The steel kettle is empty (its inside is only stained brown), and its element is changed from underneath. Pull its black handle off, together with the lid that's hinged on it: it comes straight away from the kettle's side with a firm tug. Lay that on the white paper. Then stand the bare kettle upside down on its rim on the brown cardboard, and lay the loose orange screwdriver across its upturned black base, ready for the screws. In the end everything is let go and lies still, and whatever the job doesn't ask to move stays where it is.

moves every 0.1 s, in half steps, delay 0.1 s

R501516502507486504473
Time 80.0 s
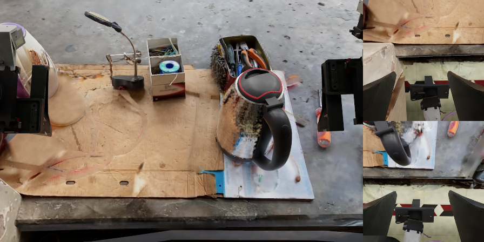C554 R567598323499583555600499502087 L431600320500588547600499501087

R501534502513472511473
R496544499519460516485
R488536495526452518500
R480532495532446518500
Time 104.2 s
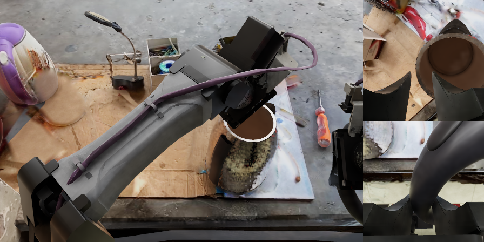C554 R574629312500587549600500499028 L524622345533577554562525426035

L510544539
L504532530
L497518521
L495502514501498498466
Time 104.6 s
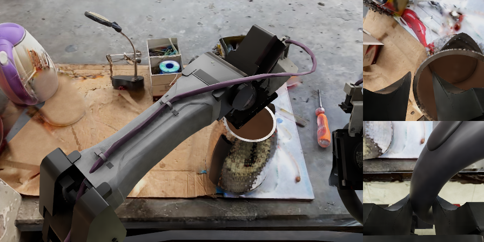C554 R574629312500587549600500499028 L526628349532578554562526426035

L495498514501498496466
L495498512501498496485
L500500506499500496492
L500500506499498496492
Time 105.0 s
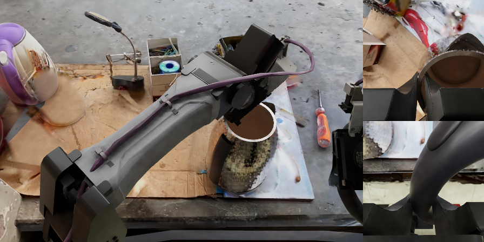C554 R574629312500587549600500499028 L525628350532577555562527426009

L499500504499498496492
L499500504
L499500504
hold
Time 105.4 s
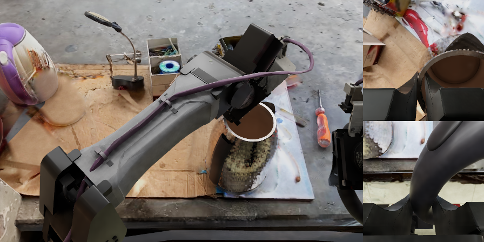C554 R574629312500587549600500500028 L525628350532577555562526426009

hold
L498484501
L498470499
L493454498
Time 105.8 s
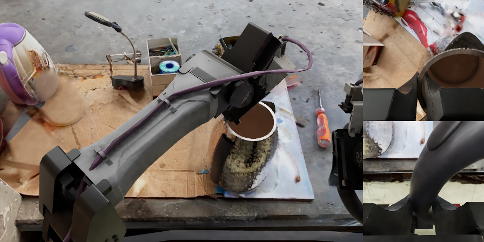C554 R574629312500587549600500500028 L526628350533578554562525426009

L487440497
L474430497505500497493
L468420498509500495493
L479424497511502493493
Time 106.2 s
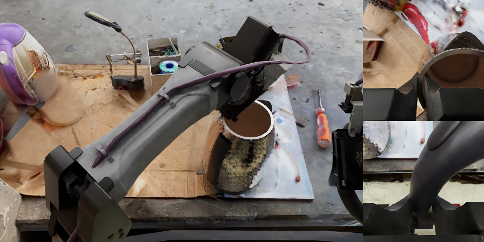C554 R574629312500587549600500500028 L523627350530581551563524426009

L488426495512504493493
L498426492514504492493
L499426490514506492493
L500426492514506492493
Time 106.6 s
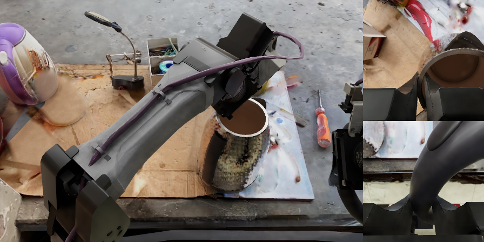C554 R574629312500587549600500500028 L521627351528581551564524427009

L499428490512506493493
L499430490512504491493
L499440490510504491493
L500456492507502494493
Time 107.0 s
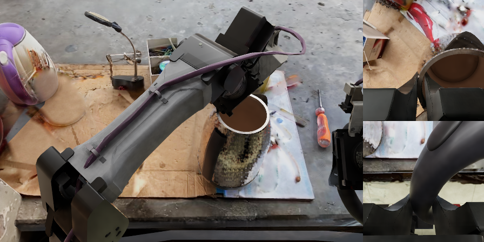C554 R574629312500587549600500500028 L520621351531579554563525427009

L500476494
hold
L501512498
L502514499
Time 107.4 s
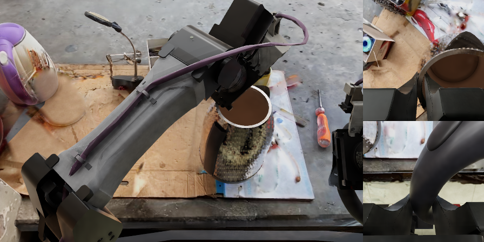C554 R574629312500587549600500500028 L520616350532576556564526428009

L502514499
L502512499
L502512499
L502512499
L502512499
L502512499
L502512499
R491516513496490493490 L472512505498494501493
R480530526491482488490 L442514509498488501493
R479536530490480484490 L432508508498486501493
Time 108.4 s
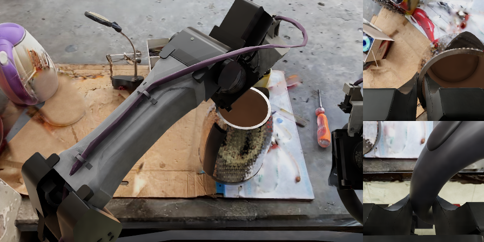C554 R573630313500587549600500501028 L519619350532577555564525427009

R477544531487476481490 L411486515504482499493
R479548530486476477490 L406470519509480495493
R484548525484478477490 L415468514509482495493
R484552525484476477490 L412476513507482496493
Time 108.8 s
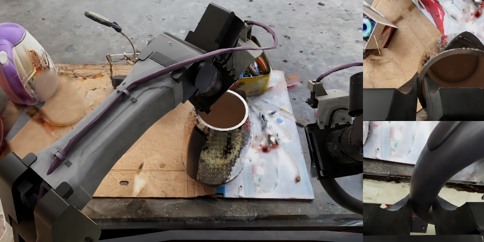C554 R566636321499590543598493517028 L506621352526579556570525433009

R485552529485474475490 L411486515506482498493
R484546527486476477490 L417492514504484499493
R484548525485476475490 L413492515502482499493
R484544531487474474490 L413490515504482499493
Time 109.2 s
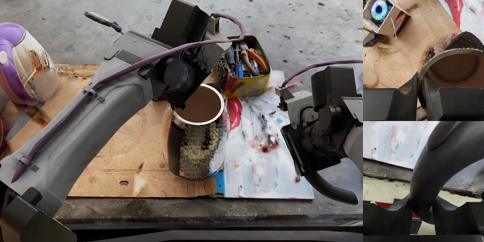C554 R562644326502594535594487531028 L493621354520579558576525440009

R484536533491474475490 L423488512506486498493
R486536535492476477490 L418488511506486498493
R486534539494478479490 L414490511504484499493
R486530535495480481490 L420492511504486499493
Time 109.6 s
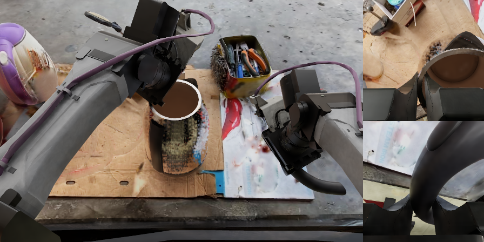C554 R558650331505596529589483542028 L482621356516578560581525446009

R487538530495484483490 L420496511504486499493
R489540528498488486490 L424498510504488499493
R492530523501492487490 L443498505504492499493
R493534514501494489490 L459502503504494499493
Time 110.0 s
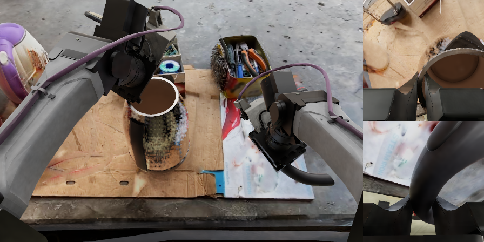C554 R555657336507596527584480550028 L470621358511578561585525453009

R494536510502496491490 L473506501
R498536501498498492490 L481506499
R501544487494498491490 L483508498
R502544485494498491490 L487508499
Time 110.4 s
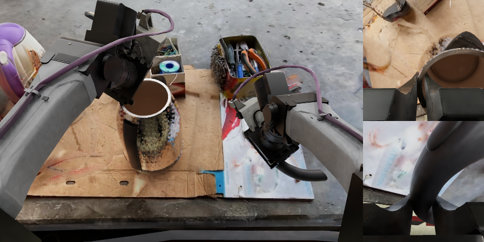C554 R554660339508595530584478550028 L467624359510578562586525455009

R502542485494498491490 L489508499
R502534483494498493490 L487502499
R502532485496498493490 L487502499
R502532485496498493490 L487502499
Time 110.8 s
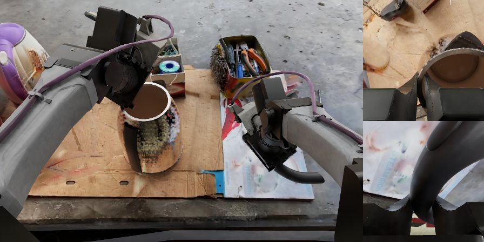C554 R554664339508595529583478550028 L467626359510578561585525454009

R502534483494498493490 L487504499
R504536482494498493490 L487506497
R502532483494498493490 L487502499
R502526483494498493490 L487500499
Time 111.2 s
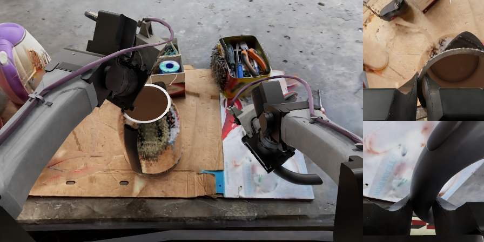C554 R554666340508595529583478550028 L467628358510578562585525454009

R502520483496498493490 L488502501
R502518483496498493490 L488502501
R502518483496498493490 L488502501
R502516485496498493490 L488502501
